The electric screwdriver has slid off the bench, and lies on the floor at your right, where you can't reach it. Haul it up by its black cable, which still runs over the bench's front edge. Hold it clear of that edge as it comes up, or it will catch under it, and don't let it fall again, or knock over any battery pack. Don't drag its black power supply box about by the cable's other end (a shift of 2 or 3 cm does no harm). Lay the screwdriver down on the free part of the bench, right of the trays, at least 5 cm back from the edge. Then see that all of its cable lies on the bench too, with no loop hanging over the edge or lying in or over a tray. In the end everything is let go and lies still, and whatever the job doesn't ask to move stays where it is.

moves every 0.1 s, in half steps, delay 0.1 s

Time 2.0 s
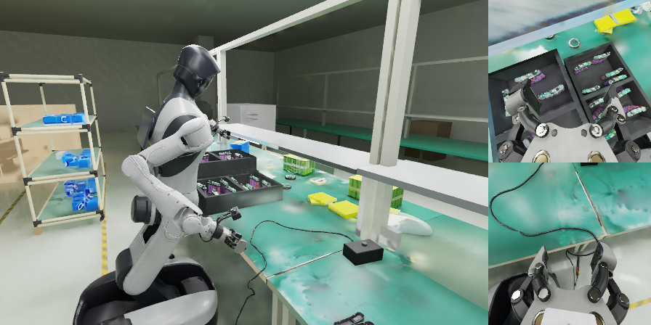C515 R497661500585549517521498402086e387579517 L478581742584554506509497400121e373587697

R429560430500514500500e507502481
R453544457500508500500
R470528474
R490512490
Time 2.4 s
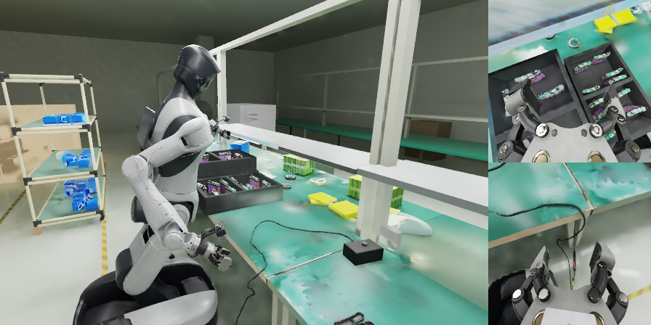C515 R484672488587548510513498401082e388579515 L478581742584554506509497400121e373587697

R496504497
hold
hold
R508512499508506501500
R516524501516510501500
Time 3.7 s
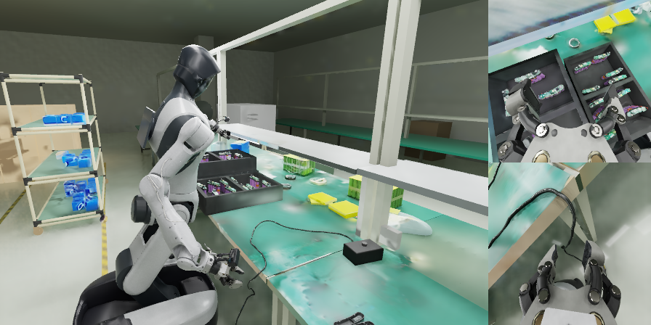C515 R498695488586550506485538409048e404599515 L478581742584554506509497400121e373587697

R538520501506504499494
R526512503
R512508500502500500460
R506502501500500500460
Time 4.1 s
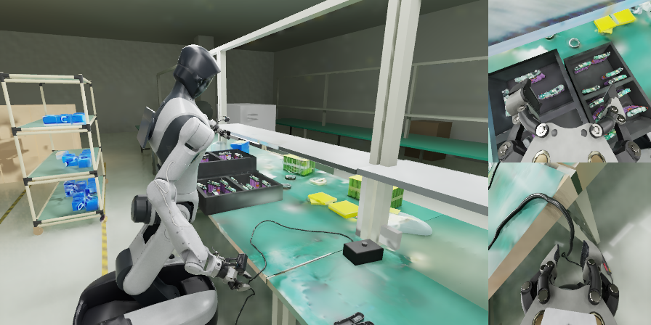C515 R505699488587549506483542411027e411603514 L478581742584554506509497400121e373587697

R500500500500500500473
R500500502500500500493
R500500502500500500495
R500502502500500500495
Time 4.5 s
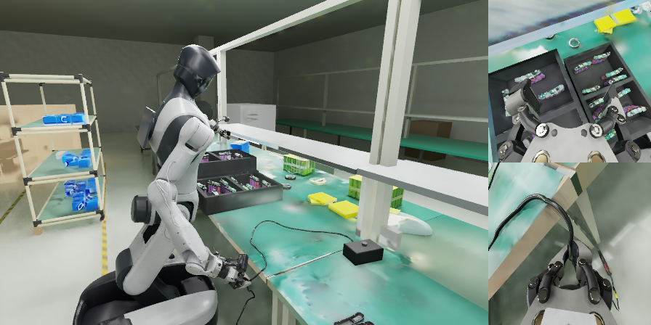C515 R505699488587549506483542411006e411604514 L478581742584554506509497400121e373587697

R500502502500500500495
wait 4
R498486500497500504495
R496472497495500507495
R495438495492498513495
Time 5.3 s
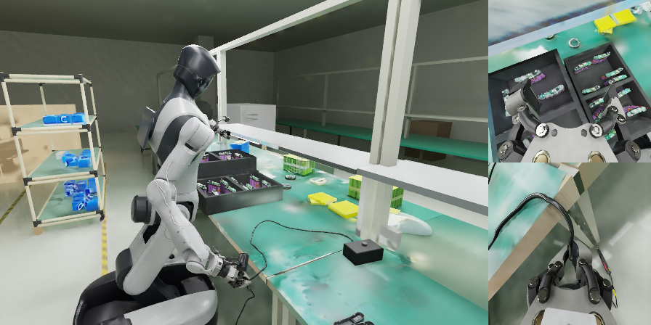C515 R505698489586551506482540410006e409602514 L478581742584554506509497400121e373587697

R493414495486496520495
R506400501484492523495
R517400507483492527495
R538410515482490531495
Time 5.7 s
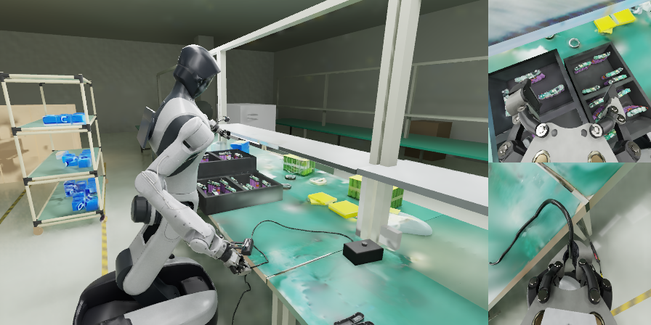C515 R504683488575566502479528406006e400594513 L478581742584554506509497400121e373587697

R553422522482490533495
R572442529482486531495
R585462538486484532495
R588488540489486527495
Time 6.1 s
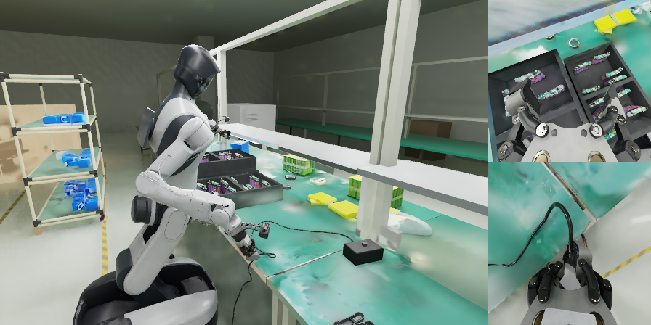C515 R514671493550587497479508402006e408595504 L478581742584554506509497400121e373587697

R591502539490486523495
R573518533495490519495
R570518529498492512495
R545514518499494508495
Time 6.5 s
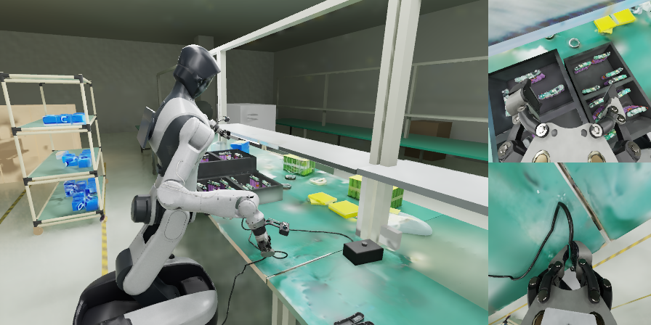C515 R528674499536593495485501401006e427601496 L478581742584554506509497400121e373587697

R528508511
R513504504
R506500501
R504498499
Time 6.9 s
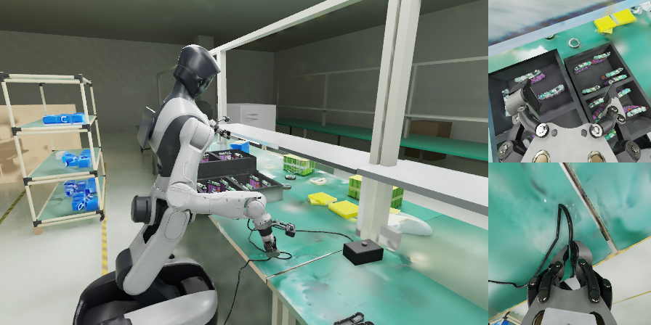C515 R531676501535594496487500401006e433603496 L478581742584554506509497400121e373587697

R504498499
R504498499
R504496499
R504496501
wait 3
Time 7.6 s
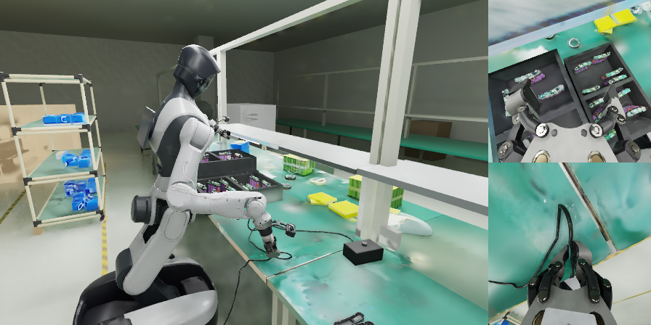C515 R531676501535594495487500401006e434603496 L478581742584554506509497400121e373587697

hold
hold
hold
hold
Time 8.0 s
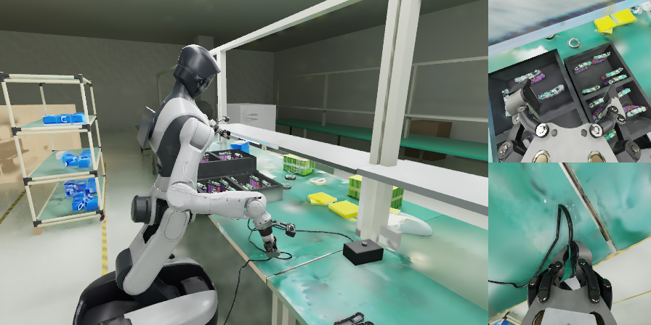C515 R531676501535594496487500401006e434603496 L478581742584554506509497400121e373587697

hold
hold
hold
hold
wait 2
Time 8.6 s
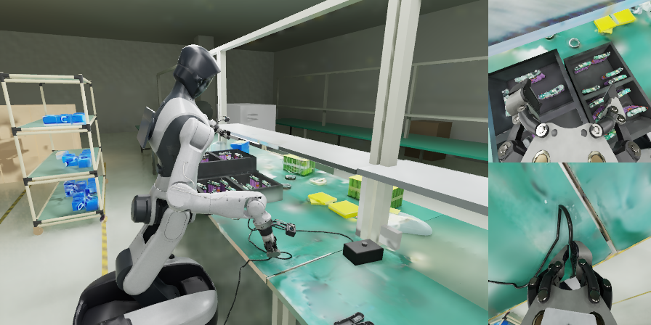C515 R531676501535594496487500401006e434603496 L478581742584554506509497400121e373587697

hold
hold
hold
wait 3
R500500498500500502540
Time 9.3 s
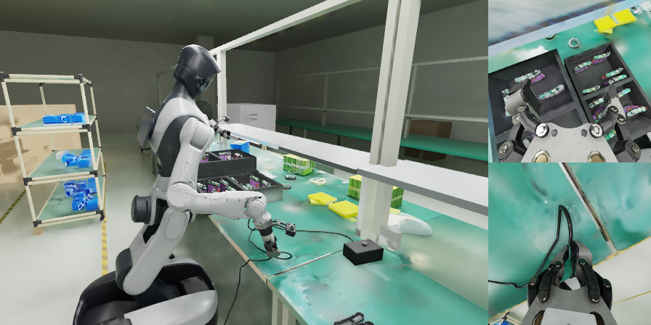C515 R531676501535594496487500401006e434603496 L478581742584554506509497400121e373587697

R500500498500500502540
R494504499500500502530
R492506501500500502510
R492506501
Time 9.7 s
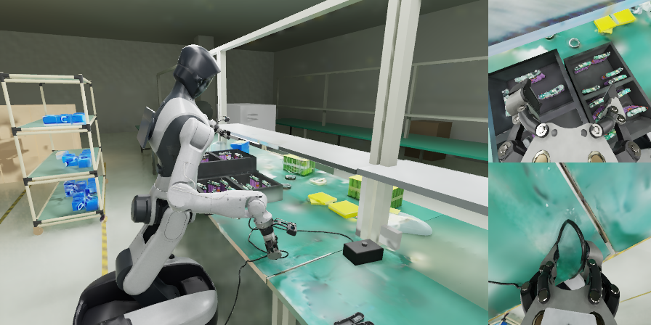C515 R532675501536593495487500401044e434603496 L478581742584554506509497400121e373587697

R494504501
R496504501
hold
R490488500500498498500
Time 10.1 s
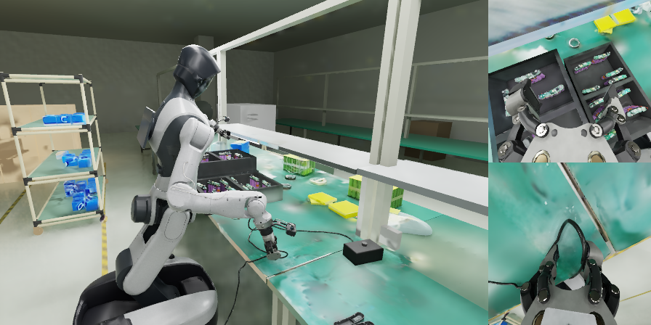C515 R532675501535594495487500401045e432602496 L478581742584554506509497400121e373587697

R482474499499496494500
R461452491497490481507
R439436487497486471507
R407454473497484469509
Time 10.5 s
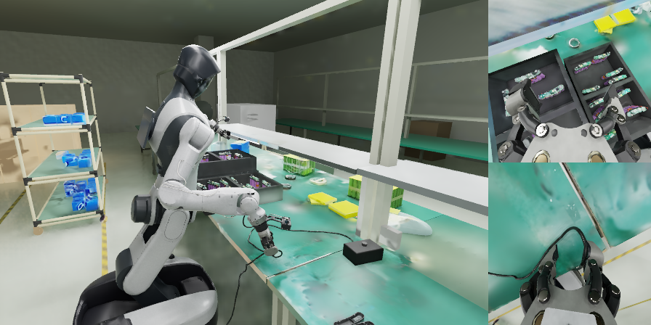C515 R526666500548588497495500400051e419596497 L478581742584554506509497400121e373587697

R391474464498484467506
R376508455499486469508
R374528453499486469506
R375554451501488474508
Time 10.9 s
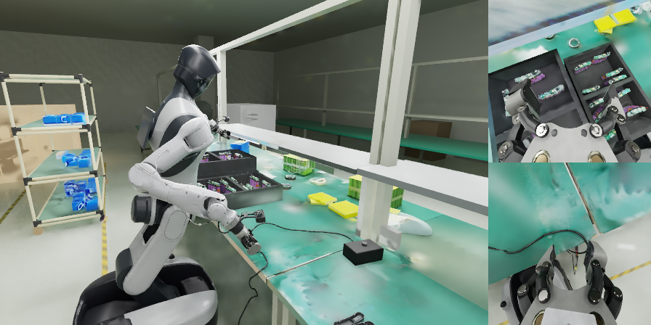C515 R507664494571570506510499400060e396582502 L478581742584554506509497400121e373587697

R380572456502488476505
R395576465502490478506
R410572472503490482500
R442552482504492489500
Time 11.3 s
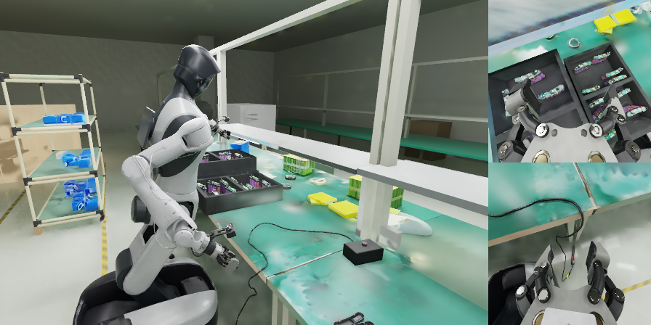C515 R486677487582555515519498402068e391578506 L478581742584554506509497400121e373587697

R468534486501496494500
R491514496
R500506500
R504500501
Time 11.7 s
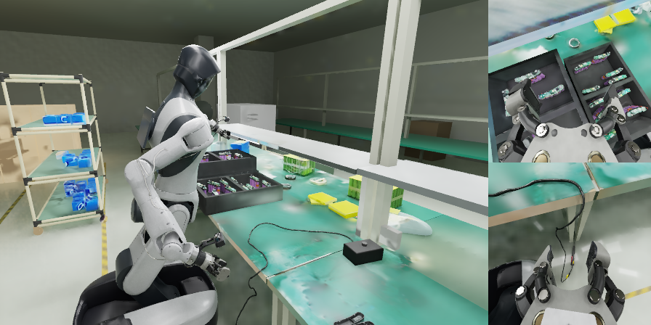C515 R481681486583553516520498402068e393581505 L478581742584554506509497400121e373587697

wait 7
R508506501506506499500 L504502487500502500500
R516512503514512500500 L507502473500504502500
R531524508526522501493 L517508438501510506495e477482504
R539530507535530500493 L526512411501514506500e470478507
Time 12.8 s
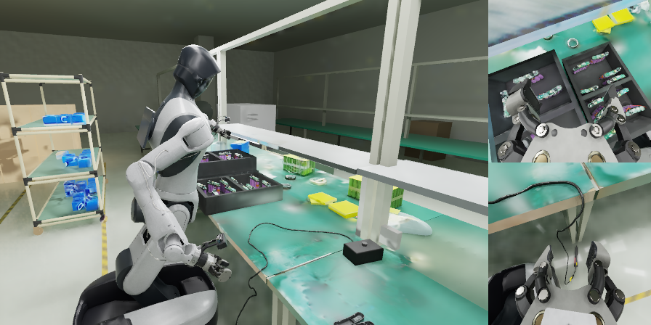C515 R485684486584552515512509401066e396585506 L480581736583555504506497400119e372587697

R547534508535532500490 L531518386504520511493
R550534507533530500494 L533518372502522511495
R554534508527524499489 L536514366503522509493
R556534506520518500492 L538510369504522509495e507468528
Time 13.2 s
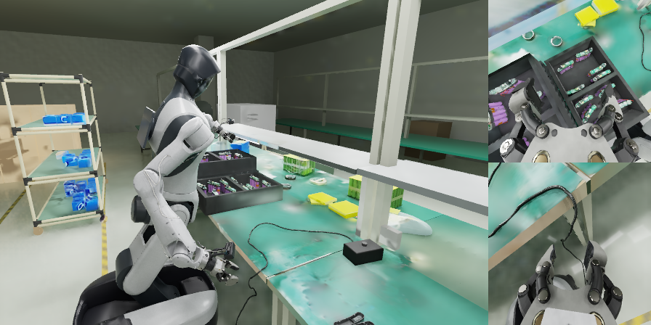C515 R493691488586550510494530405056e400593510 L486584715580560495495498400112e370584699

R556532504512512500489 L538510369504522509493e518458538
R555528502508510499492 L536514368504522511495
R538518501506506499493 L536512366504522509492
R524510500 L538508369505524507494
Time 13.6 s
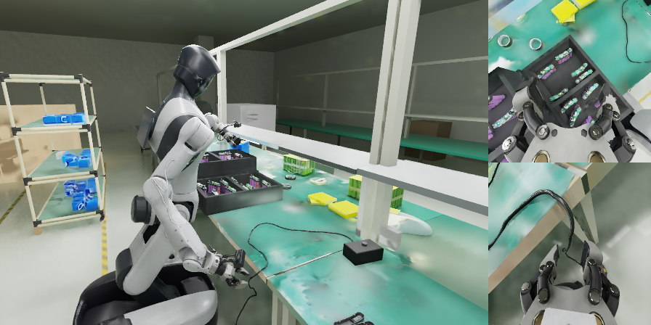C515 R503697490587549507486538409043e408600512 L493587688574566485481499402103e376579704

R511506498500502500460 L538506367503524507493e591500516
R504502499500502500460 L538506365503522507495e602502510
R500502498500502500474 L534512366505522507493
R498502500500500500494 L533514364503522507495
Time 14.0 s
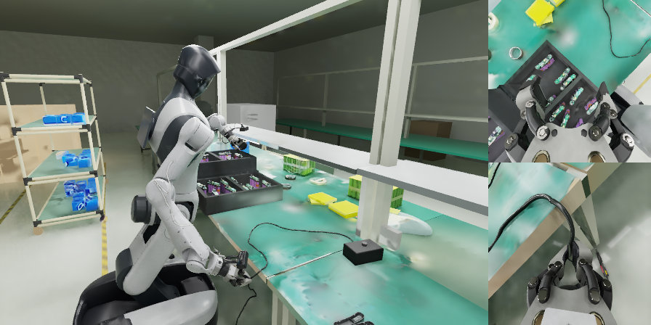C515 R505698490587549506485538409006e410602512 L501590661567571476467500406094e394580706

R498500500500500500495 L526522366501520506492e597506481
R498500500500500500495 L519528369501518504494e587496481
R498488502500500500495 L511540372505518505491
R495478503 L507544369503518505493
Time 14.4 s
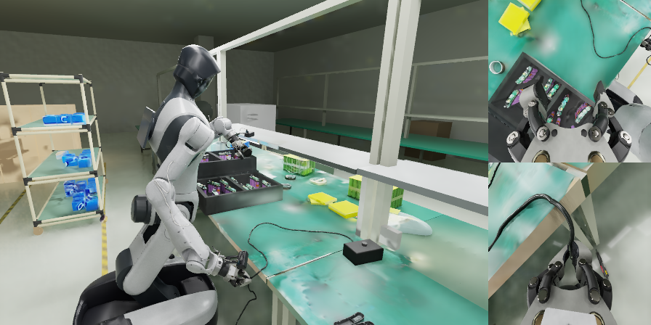C515 R505698490587549506485539409006e409601512 L506596635560574470455500411085e413583701

R488452508 L505546369501516504491
R483434513 L503548370503514505494e576500453
R484424522 L503550370503516505491e578492451
R487422526 L504548375506516503493
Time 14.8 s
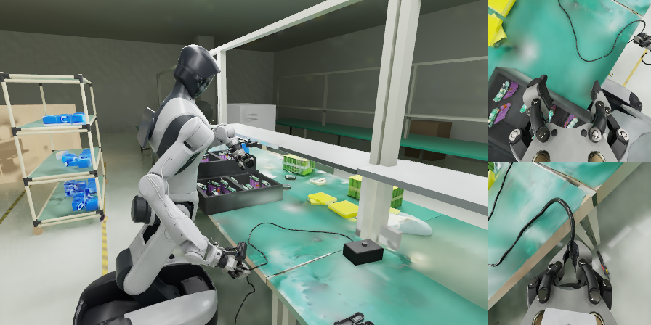C515 R503686493587549506485538409006e401595514 L507607605553577464445500417073e430586688

R496426534 L504548377503514505491
R501430541 L502546376503516505494
R509434552 L504540399504512503494e548494434
R512436559 L503532415502510502500e540490446
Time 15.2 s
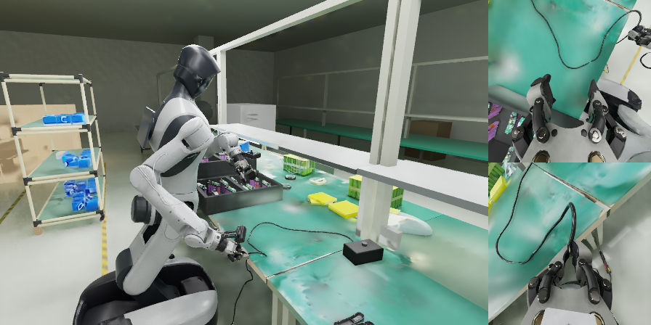C515 R504672501587549506485538409006e392588518 L508616581548579461437499422063e441587675

R512442555 L504520446502506502500
R512448549e481474503 L502512466
R510464534e490478488 L502506486
R507476528 L501502496
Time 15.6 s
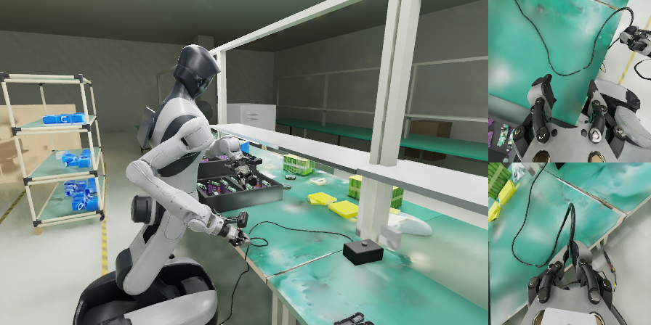C515 R506663510587549506484538409006e388584521 L508620573546579460435499424062e445586669

R506488513 Le509488504
R503494507 Le509488504
R502496502
R502496502
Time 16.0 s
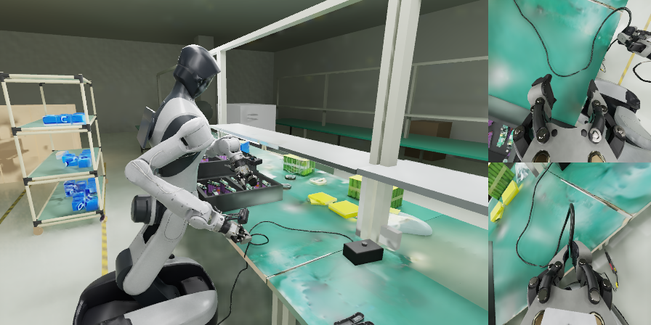C515 R506661512587549506485538409006e388583520 L508619572546579460435499424062e446585669

R502496502
R502496502
hold
hold
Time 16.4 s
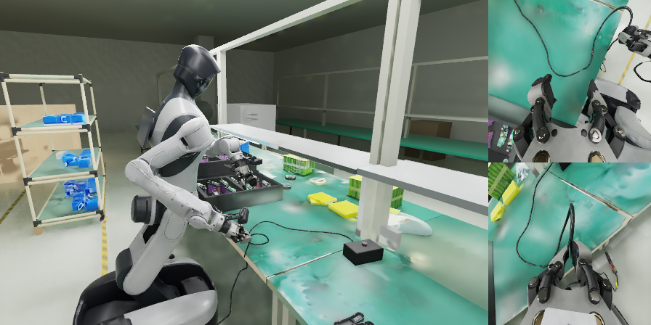C515 R506661512587549506485538409006e388583520 L508620573546579460435499424062e446585669

hold
hold
R495492507502498500495 L497510493500504500500
R489484514504494499495 L494522489498508498500
R479470529507488497495 L486548475495514495495
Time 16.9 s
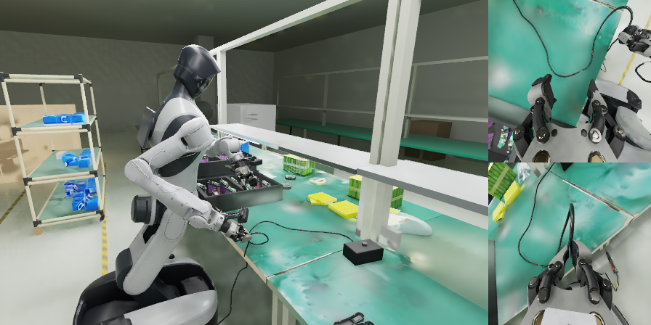C515 R506660513587548508486539409006e387581520 L508620572546579459434500425062e446586669

R469458539509484497495e481446472 L479572468493518495495
R467456539509484497495e481442468 L474586465492520497494
R469460537506484499495 L474588463492520497500
R477472524504490499495 L475580467494518497495
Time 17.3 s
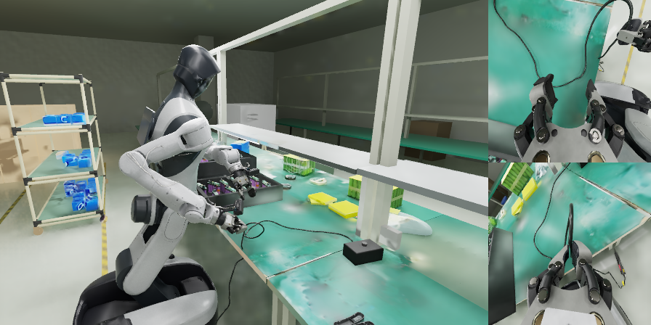C515 R500652521587545520497545411006e384573516 L505633565544574448424500435055e442590669

R485484514502494500495 L477570469494516497500
R493494505 L484546477496512497500
Re502492486 L487530483498508500500
Re502496486 L494512489
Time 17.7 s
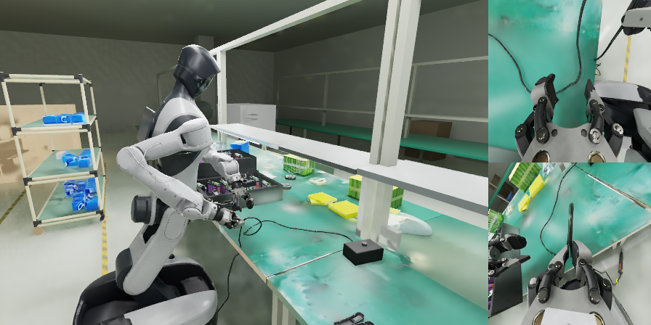C515 R498648524586545524500547412006e382569515 L502646560540571442417500444051e439593667

L493504493
L495500493
L495500493
L495500493
L495500493
